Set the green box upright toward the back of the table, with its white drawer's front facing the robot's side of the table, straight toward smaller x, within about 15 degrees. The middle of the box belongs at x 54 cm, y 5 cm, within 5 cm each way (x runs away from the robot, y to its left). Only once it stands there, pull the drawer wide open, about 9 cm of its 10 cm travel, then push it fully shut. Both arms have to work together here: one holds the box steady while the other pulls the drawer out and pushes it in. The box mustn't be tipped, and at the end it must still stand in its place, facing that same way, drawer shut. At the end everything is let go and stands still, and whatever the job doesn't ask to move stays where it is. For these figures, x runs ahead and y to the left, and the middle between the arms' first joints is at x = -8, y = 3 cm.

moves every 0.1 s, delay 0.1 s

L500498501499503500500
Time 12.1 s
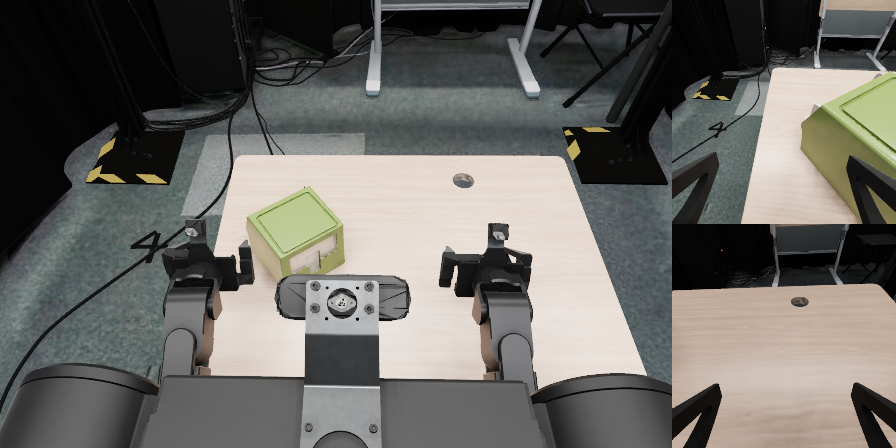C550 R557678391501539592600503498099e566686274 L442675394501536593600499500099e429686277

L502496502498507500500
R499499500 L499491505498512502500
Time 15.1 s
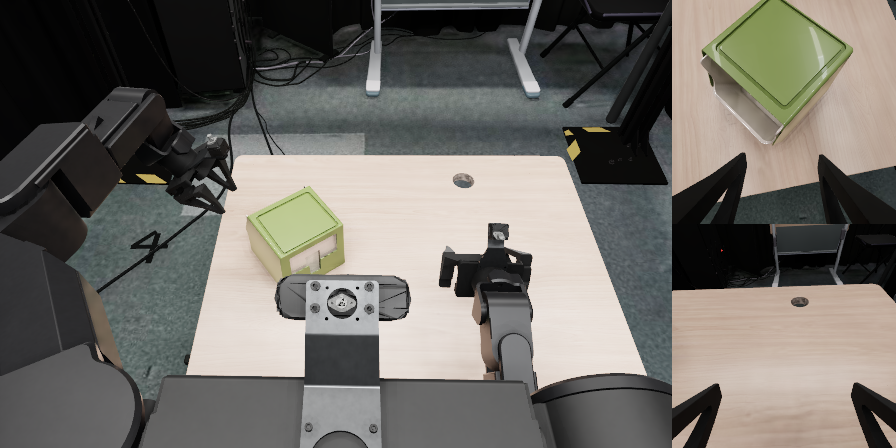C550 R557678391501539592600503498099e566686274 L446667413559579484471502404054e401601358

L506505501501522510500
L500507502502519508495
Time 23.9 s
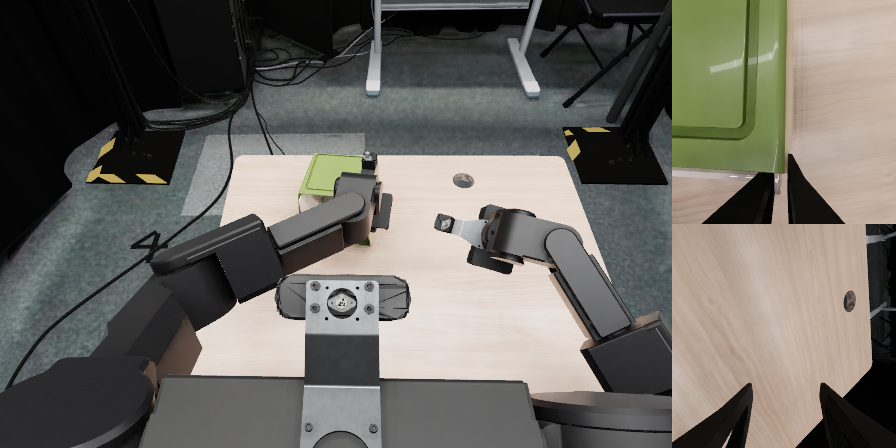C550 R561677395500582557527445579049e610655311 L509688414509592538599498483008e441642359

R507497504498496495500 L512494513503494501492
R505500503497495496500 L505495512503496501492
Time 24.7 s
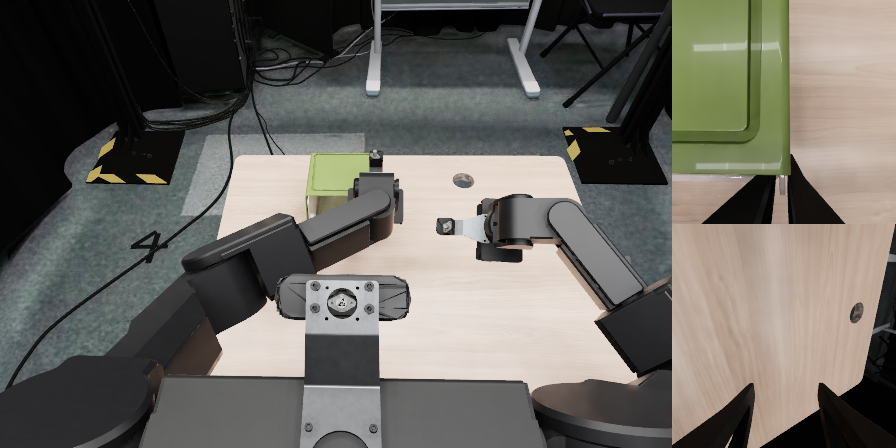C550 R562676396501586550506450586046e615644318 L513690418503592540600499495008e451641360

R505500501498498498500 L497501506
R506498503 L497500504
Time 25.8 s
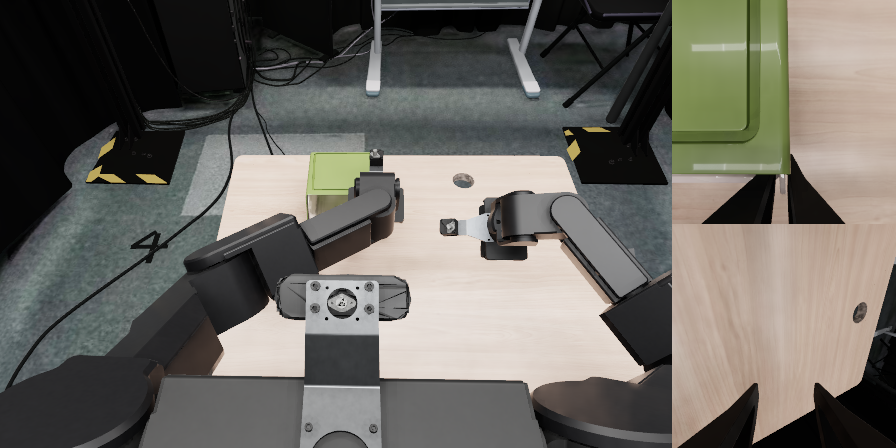C550 R564677396501588548503452587042e616642319 L513690419503591541600499495011e452641360

L498499502500499501524
L500498501501500500506
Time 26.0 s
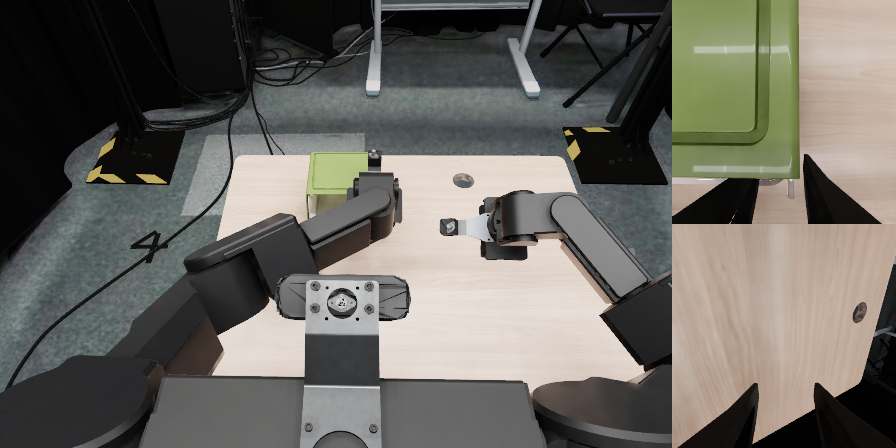C550 R564677396501587549503451587042e616642319 L513691420501592540600500496036e452641360

L501497502
L501497501
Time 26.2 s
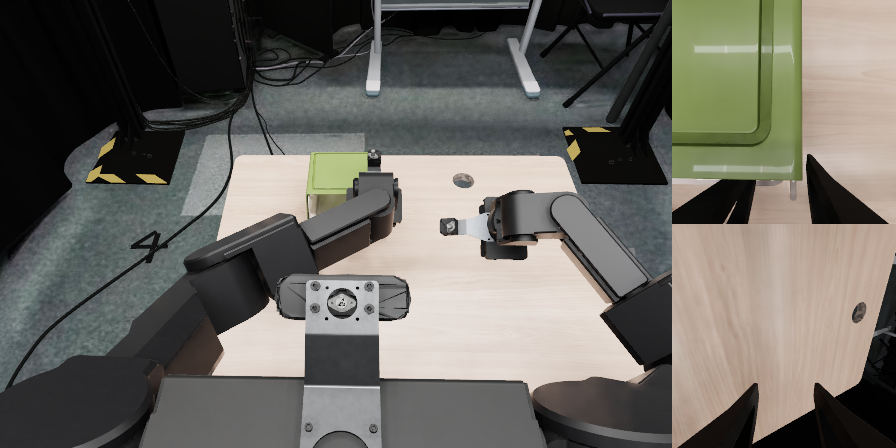C550 R564677396501587549503451587042e616642319 L513691420501591541600500496037e452641360

L501497501
L501487498
L501477496501502500500
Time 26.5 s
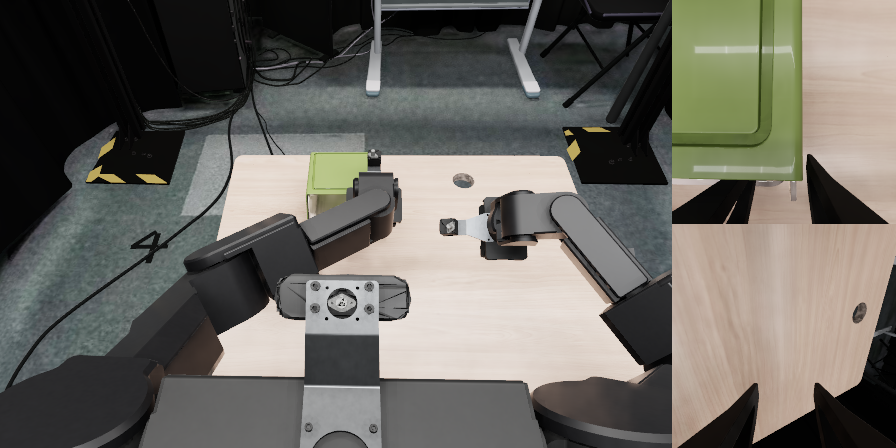C550 R564677396501587548503452587042e616642319 L512691419501592539600500498037e452641360

L503466495504507499500
L497457499507509500500
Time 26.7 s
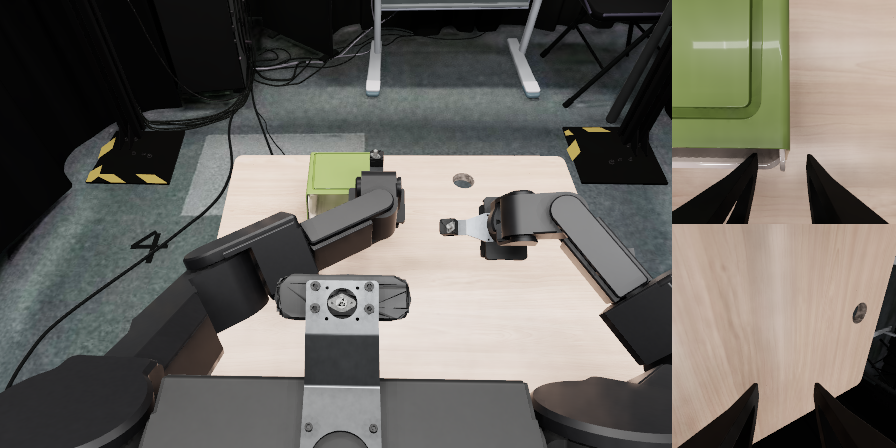C550 R564677396501587548503452587042e616642319 L514687417502592539600500495037e451640360

Re503492503 L494460498507508500500
Re504491503 L495462498508512499500
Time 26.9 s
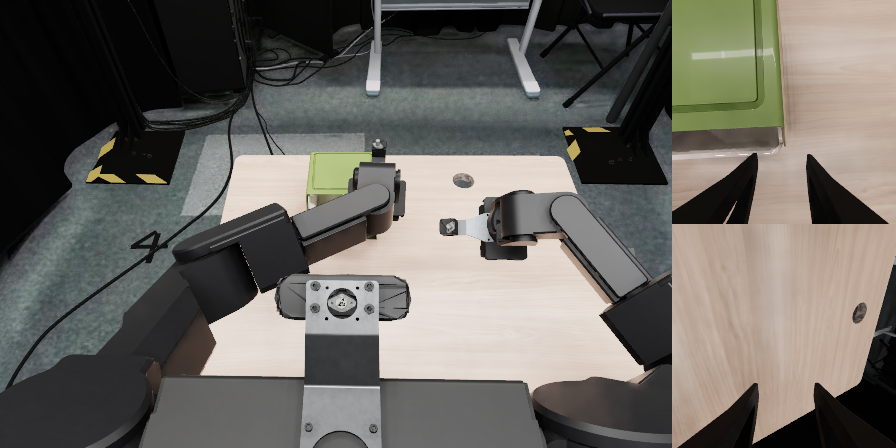C550 R563677396501587548503452587042e616641320 L513680416505591542599500490037e448637362

R505499499 L497463497508517498500e469479506
R495499500 L489471503508516498500e464482503
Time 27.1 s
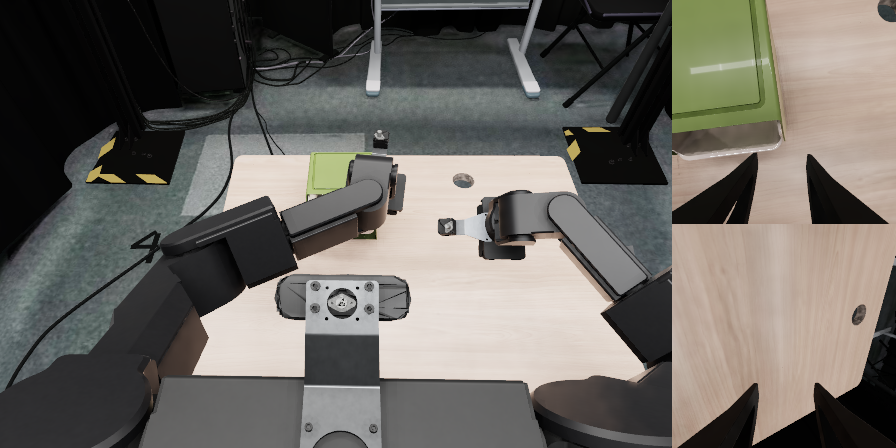C550 R564677397502587549502451587042e617640320 L514672415513588545597498477037e441634363

R483500501 L484476511510516499500
R468500503 L484489510507514498500
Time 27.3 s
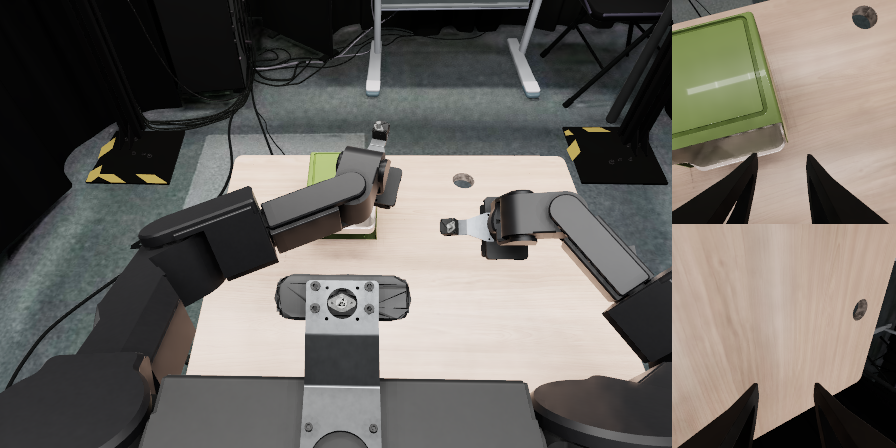C550 R565677396504587548503452587042e616640320 L512669417517585549594500467037e437631364

R452501504500497502500e479504525 L483493512506511497500
R453501503500496503500e480501525 L485496510504508497500
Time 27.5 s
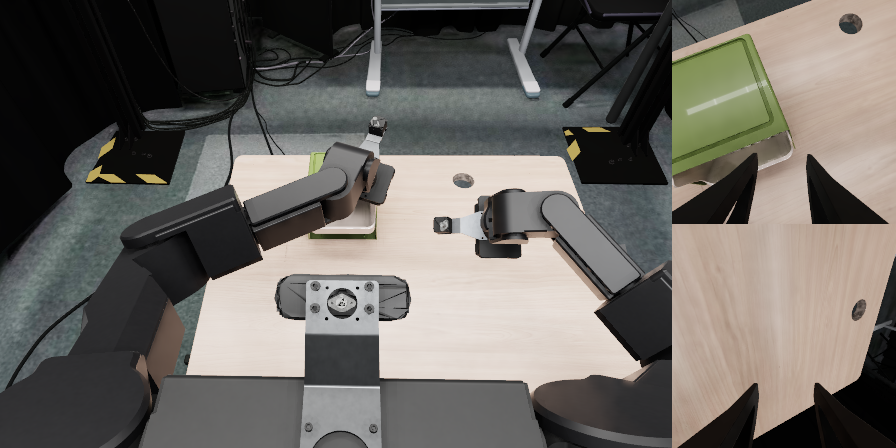C550 R560677397505587548504451587042e614641323 L511666419524582552590501457037e431631363

R459500502500497501500 L484499510503508497500
R460502502 L484503511503511497500
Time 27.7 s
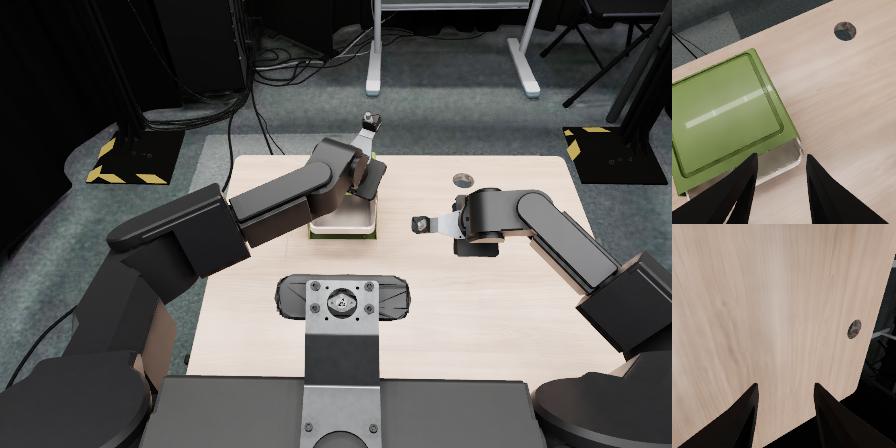C550 R553677398504587549503451587042e610641328 L509665421529580553587501450037e427631362

R455502502499497503500 L480505513502508498500
R455503503499498502500e477497524 L475509517502506498500
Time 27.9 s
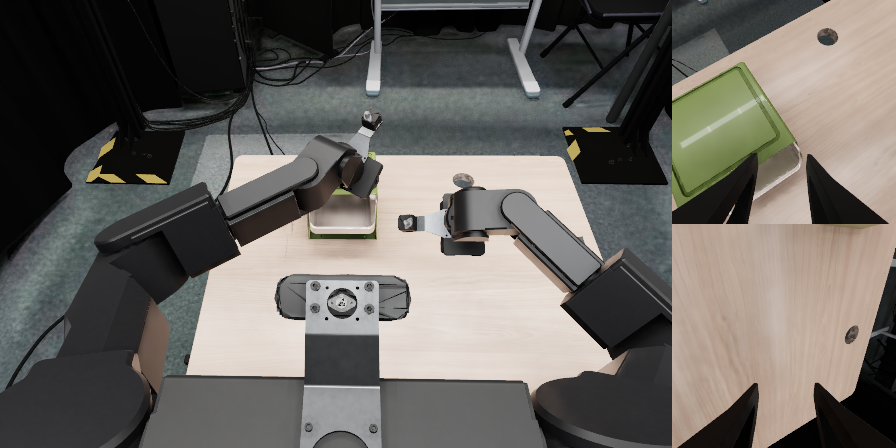C550 R546677399503587549502451587042e606643331 L509664423537577552581501441037e423630361

R460503505e478492525 L477508518503508497500
R463502505 L475509517502505498500
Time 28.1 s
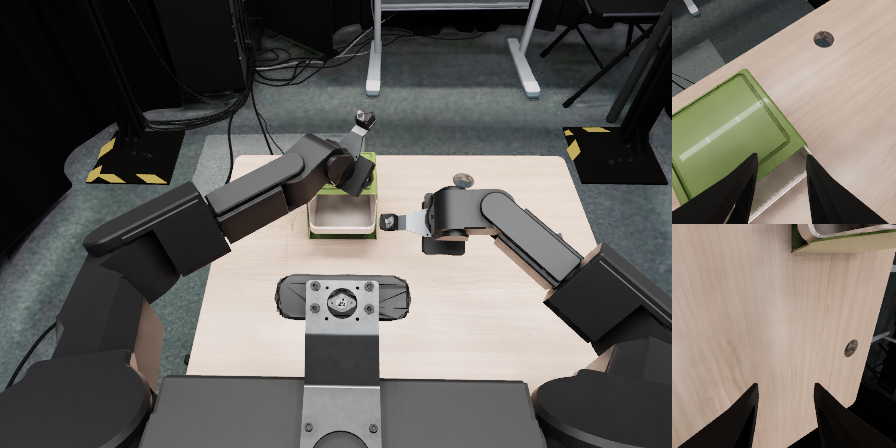C550 R539677400503587548504451587042e602643335 L507665425543575551576501434037e420630361

R459505503 L474509519501505498500
R458507503 L477507519502508497500
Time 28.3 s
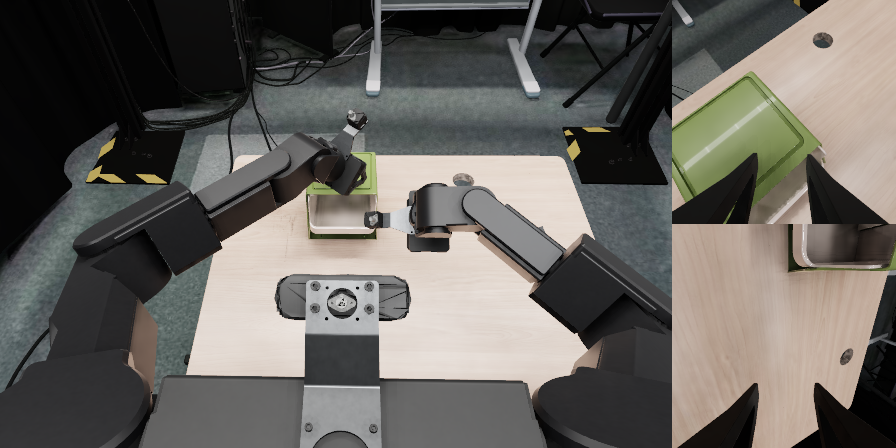C550 R532678401503588548503452588042e598643339 L505667427548573549571501429037e418629360

R461505505e475493521 L474505521502505497500
R461505506e475489522 L471504523502505497500
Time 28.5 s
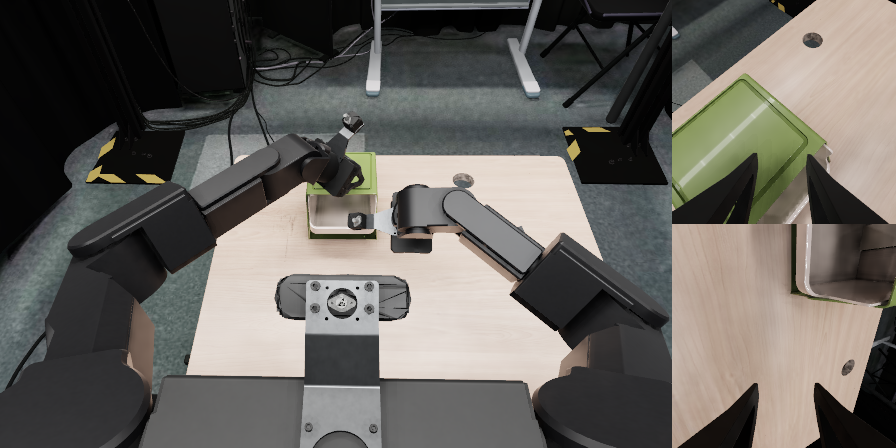C550 R525679402502588548503452588042e593644342 L503669429554571546564500424037e416629359

R464505508 L472501525504507497500
R462508505 L473501524503505497500
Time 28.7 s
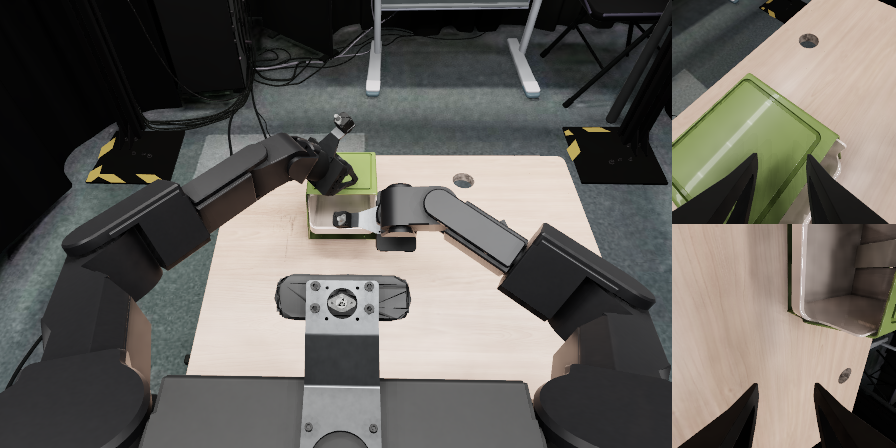C550 R520680404503588548503452588042e588642346 L501670432560568542558500418037e415628359

R464510503 L475503520501502499500
R473509505e479492514 L479504515500500500500
